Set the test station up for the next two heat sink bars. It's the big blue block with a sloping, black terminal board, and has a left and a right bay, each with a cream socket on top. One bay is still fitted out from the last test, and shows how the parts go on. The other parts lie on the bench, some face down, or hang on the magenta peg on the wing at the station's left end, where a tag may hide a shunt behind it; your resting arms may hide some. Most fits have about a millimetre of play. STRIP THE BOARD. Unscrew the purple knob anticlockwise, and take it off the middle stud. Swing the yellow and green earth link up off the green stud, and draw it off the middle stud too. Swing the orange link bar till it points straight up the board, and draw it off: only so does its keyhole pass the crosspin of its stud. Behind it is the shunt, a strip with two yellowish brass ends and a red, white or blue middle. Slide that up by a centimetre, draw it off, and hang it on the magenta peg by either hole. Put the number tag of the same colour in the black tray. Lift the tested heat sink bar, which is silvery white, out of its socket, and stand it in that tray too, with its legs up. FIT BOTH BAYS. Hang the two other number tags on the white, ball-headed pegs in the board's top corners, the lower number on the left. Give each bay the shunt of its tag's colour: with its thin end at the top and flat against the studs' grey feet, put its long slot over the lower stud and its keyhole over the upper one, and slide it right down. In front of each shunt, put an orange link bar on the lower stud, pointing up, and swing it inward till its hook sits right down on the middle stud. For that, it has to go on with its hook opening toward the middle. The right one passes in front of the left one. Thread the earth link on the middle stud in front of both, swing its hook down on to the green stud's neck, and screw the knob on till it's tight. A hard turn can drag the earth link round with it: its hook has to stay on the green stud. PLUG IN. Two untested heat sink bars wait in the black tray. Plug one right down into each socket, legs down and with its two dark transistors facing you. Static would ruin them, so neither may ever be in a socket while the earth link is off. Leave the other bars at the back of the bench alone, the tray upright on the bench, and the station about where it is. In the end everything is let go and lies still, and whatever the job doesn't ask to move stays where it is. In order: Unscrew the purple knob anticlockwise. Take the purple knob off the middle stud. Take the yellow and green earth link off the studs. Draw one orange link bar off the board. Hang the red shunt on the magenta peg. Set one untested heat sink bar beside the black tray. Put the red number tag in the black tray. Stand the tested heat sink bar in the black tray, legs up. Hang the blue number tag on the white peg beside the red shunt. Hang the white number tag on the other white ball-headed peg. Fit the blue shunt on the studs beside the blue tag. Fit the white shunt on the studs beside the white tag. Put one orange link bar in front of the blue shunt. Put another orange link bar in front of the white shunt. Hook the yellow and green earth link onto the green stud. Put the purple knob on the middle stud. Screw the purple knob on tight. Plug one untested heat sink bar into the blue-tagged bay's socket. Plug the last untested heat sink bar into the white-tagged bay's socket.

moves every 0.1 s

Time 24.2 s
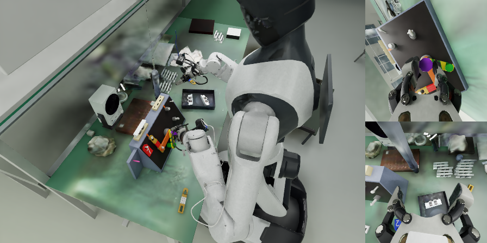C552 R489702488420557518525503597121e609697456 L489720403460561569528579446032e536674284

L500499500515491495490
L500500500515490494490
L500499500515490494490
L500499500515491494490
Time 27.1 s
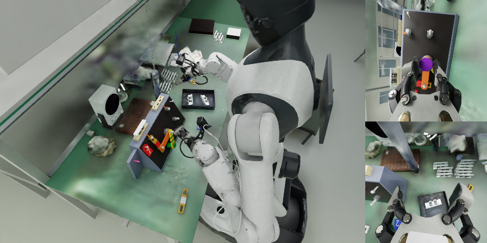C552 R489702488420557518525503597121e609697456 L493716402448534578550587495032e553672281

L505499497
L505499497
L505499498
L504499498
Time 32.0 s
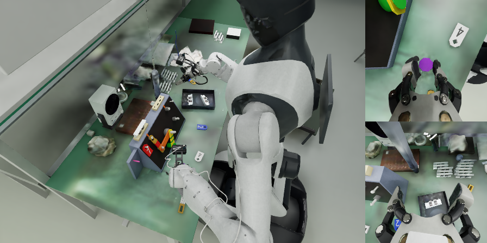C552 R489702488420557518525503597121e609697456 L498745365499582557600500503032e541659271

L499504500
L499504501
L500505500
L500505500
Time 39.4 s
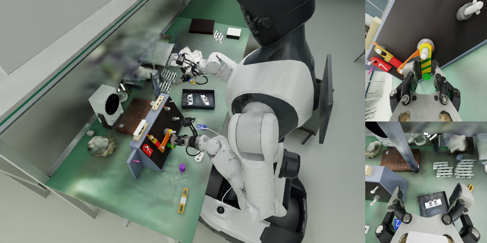C552 R489702488420557518525503597121e609697456 L483728399415535540553559561026e564685301

L500499500500500500476
L500500500500500500476
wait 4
L501499499503505499490
L503499499505511498490
L501498498499510500490
L499498497493507502490
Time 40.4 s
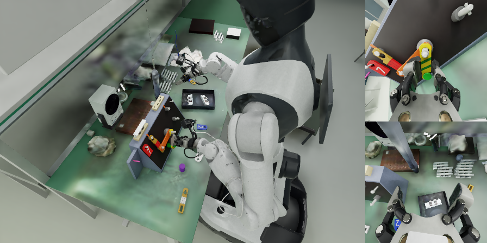C552 R489702488420557518525503597121e609697456 L483728399421535549560557556025e561683296

L498497497490506504490
L497497497489507504490
L497497498489507504490
L497497498489507505490
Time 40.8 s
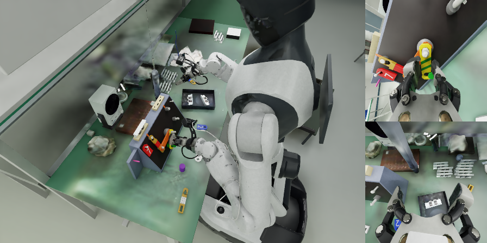C552 R489702488420557518525503597121e609697456 L482727398424539551561569538025e556682293

L497497499489507504490
L497497499488507504490
L497496499488507504490
L498496499489507504490
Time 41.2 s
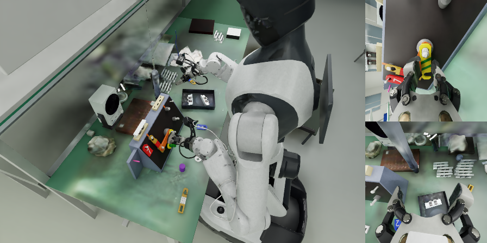C552 R489702488420557518525503597121e609697456 L481726397427544552560577519025e551681291

L499497499494505503490
hold
hold
hold
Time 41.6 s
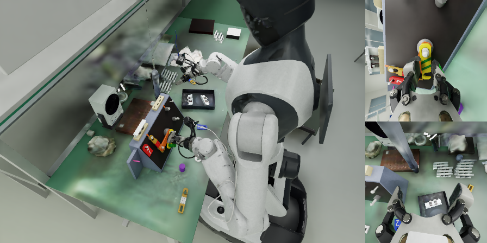C552 R489702488420557518525503597121e609697456 L481725397427544553559579515025e550680290

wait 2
L501500500
hold
L501499500
L502499499
L502499499
L503499499
L504498499
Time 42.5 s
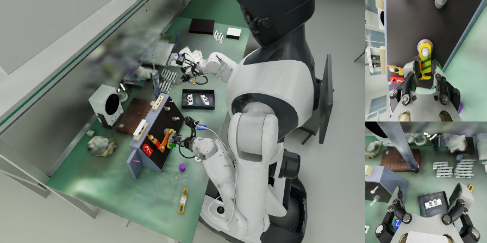C552 R489702488420557518525503597121e609697456 L482725397427544553559579515025e550680289

L504498498
L504498498
L505498498
L505498498
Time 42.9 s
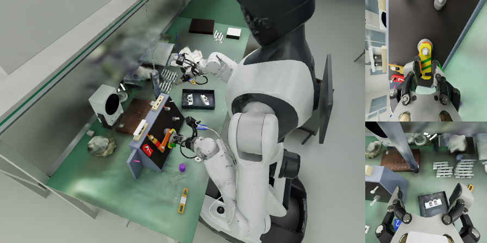C552 R489702488420557518525503597121e609697456 L484724396427544553559579515025e550679288

L505498498
L505497498
L505497498
L506497498
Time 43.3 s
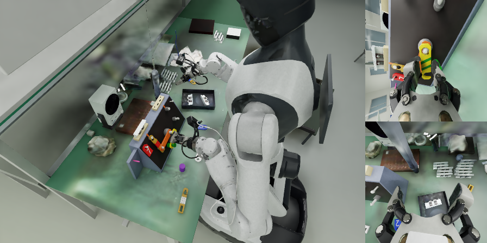C552 R489702488420557518525503597121e609697456 L485723396428544553559579515025e551678287

L504498499
L504499499
L504498498
L504499498
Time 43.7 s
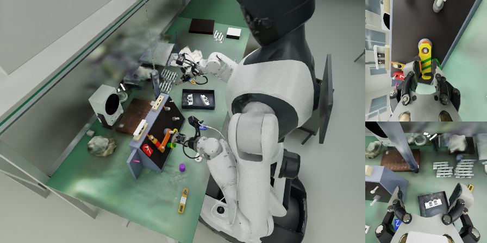C552 R489702488420557518525503597121e609697456 L487722395427544553559579515025e552677287

L504498498
L505498498
L504498499
L505498499
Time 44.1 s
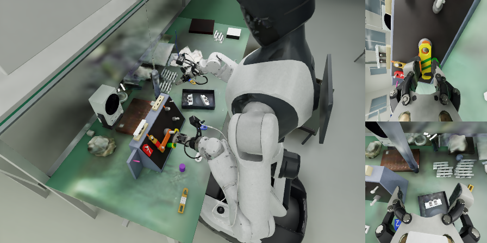C552 R489702488420557518525503597121e609697456 L488721395427544553559579515025e552677286

L505498498
L505498498
L503499499
hold
